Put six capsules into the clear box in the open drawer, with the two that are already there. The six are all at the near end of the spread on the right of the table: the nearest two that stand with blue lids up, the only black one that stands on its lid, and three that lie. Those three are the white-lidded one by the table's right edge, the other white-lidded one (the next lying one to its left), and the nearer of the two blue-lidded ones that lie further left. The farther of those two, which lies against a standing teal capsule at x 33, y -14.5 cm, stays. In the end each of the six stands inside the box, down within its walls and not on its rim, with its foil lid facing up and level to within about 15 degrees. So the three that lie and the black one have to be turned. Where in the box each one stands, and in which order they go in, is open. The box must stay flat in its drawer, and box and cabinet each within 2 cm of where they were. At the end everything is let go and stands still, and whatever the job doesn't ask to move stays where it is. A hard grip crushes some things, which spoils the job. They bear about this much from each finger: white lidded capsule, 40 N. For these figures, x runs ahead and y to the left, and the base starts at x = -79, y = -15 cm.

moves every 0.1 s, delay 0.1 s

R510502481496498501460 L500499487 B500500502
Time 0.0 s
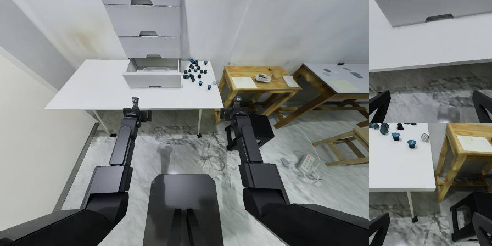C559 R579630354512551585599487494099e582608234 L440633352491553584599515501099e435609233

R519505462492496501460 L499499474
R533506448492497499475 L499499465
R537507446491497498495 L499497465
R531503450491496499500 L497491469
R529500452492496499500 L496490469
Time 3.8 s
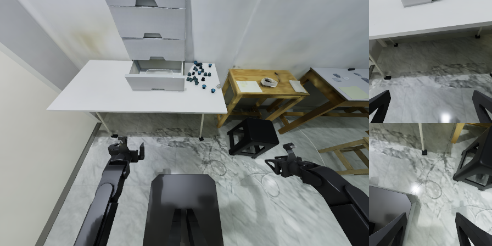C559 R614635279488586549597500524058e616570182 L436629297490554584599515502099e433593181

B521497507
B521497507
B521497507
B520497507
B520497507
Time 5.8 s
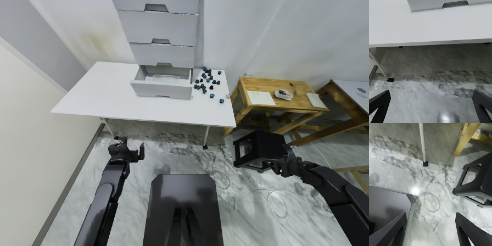C559 R615637278488586549597500524058e617571181 L437631296491554584599515502099e434595179

B520498507
B520498507
B520498507
B520498507
B521498507
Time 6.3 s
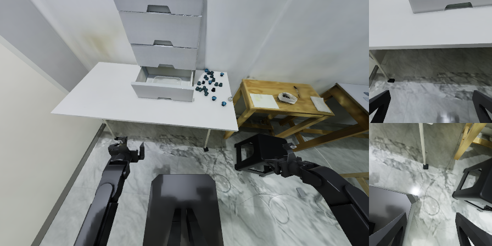C559 R614636280488586549597500524058e616570182 L436630298490554584599515502099e433594181

B521498507
B521498507
B521498508
B520498508
B520499507
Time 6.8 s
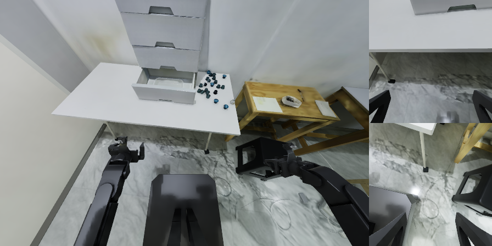C559 R615636282488586549597500524058e617571185 L437630301491554584599515502099e433594184

B520499507
B520499507
B520499507
B520499507
B521499507
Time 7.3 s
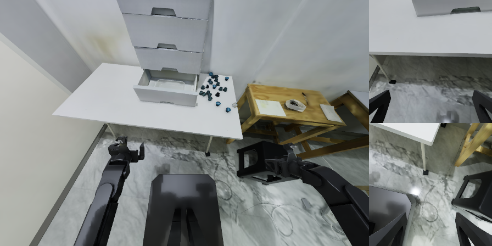C559 R615636279488586549597500524058e617571182 L437630297490554584599515502099e434594180

B521499507
B521499507
B521499507
B520499507
B520498508
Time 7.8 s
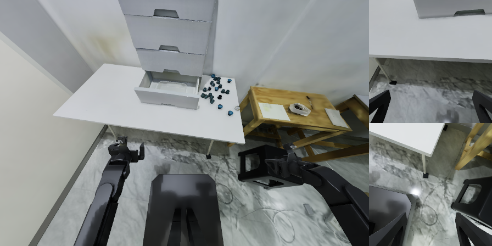C559 R617636282487586549597500526059e621571185 L439630296489554584599515504099e438594179

B520498507
B520498507
B521499507
B521499507
B521499508
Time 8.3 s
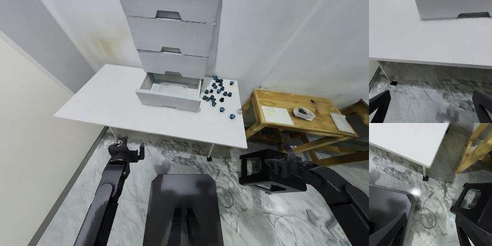C559 R616633280488586549597500524059e617567183 L438627299491554584599515502099e434591182

B521499508
B520499507
B520499507
B520499507
B520499507
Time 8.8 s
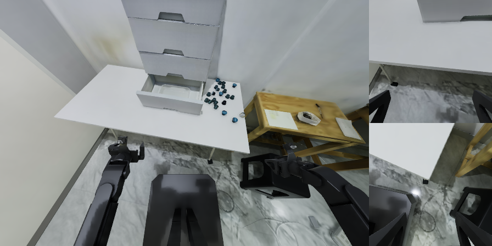C559 R614637278488586549597500524059e615572181 L436631297491554584599515502099e432595180

B520499507
B521499507
B521498507
B521498507
B521498507
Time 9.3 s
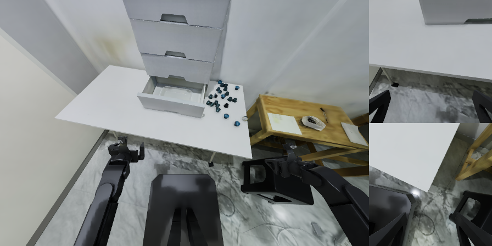C559 R615635277488586549597500523059e616570180 L437629297491554584599515501099e432593180

B520499508
B520499508
B520499507
B520499507
B521499507
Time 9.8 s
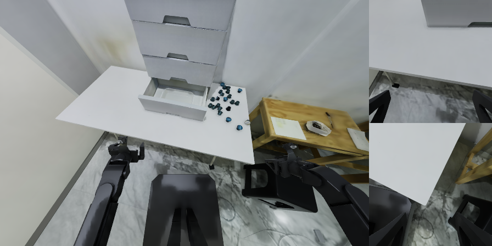C559 R612635276488586549597500524059e614570178 L434629294490554584599515502099e431593177

B521499507
B521499507
B521499507
B520498507
B520498508
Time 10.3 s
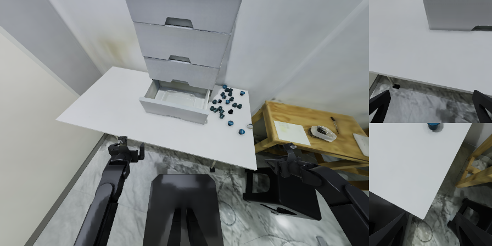C559 R615638281488586549597500523059e615573183 L437632301492554584599515501099e432596184

B520498508
B520499507
B521499507
B521499507
B521499507
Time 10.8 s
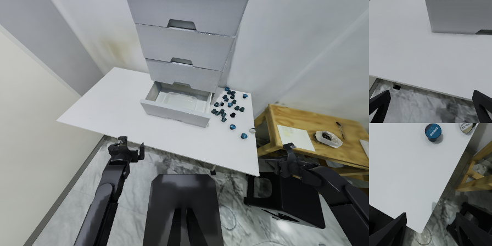C559 R611638283488586549597500524059e613573186 L433632301491554584599515502099e429596184

B521499507
B520499507
B520498507
B520498507
B520498507
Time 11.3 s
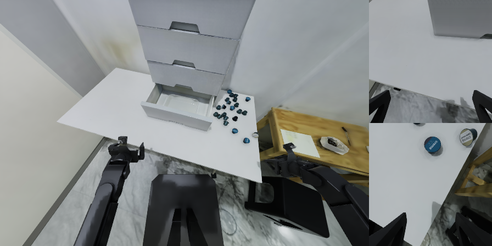C559 R615637278488586549597500523059e616571181 L437631298491554584599515501099e433595181

B521499507
B521499507
B521499508
B521499508
B520498507
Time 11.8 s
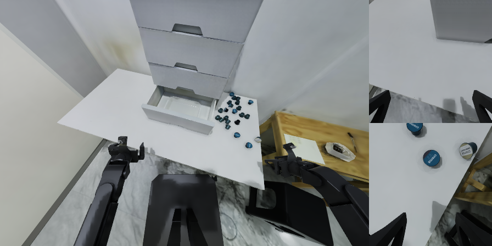C560 R615637278488586549597500523059e616571180 L437631297491554584599515501099e433594180

B520498507
B520498507
B520499507
B521499507
B521499507
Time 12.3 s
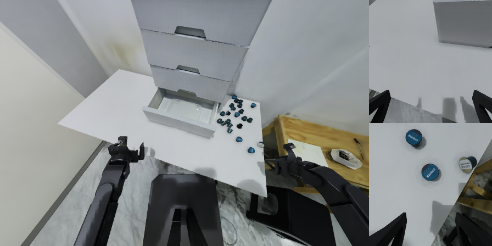C559 R615636280488586549597500524059e617571183 L437630299491554584599515501099e433594182

B521499507
B521498508
B520498507
B520498507
B520499507
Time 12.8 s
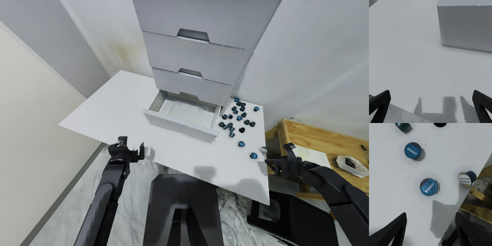C559 R614635278488586549597500524059e616569181 L436629297490554584599515502099e432593180

B520499507
B521499507
B521499507
B521498507
B521498507
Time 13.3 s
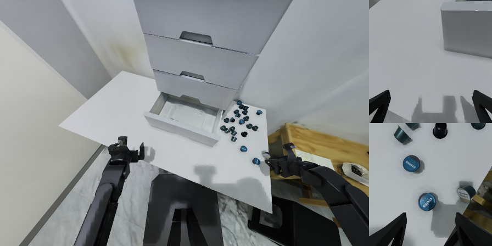C559 R616636283488586549597500523059e617571186 L438630303491554584599515501099e433594186

B521498508
B520498508
B515499505
B510500503
B506500501
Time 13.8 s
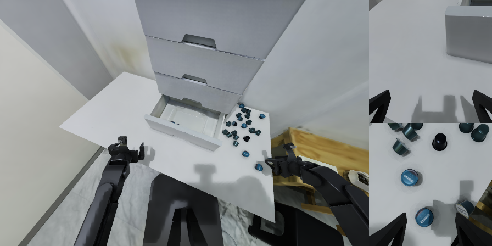C560 R612639279488586549597500524059e614573182 L434633298491554584599515502099e431597181

hold
hold
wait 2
R499503496495498498500
R498507491490496497500
R496511489486493495505
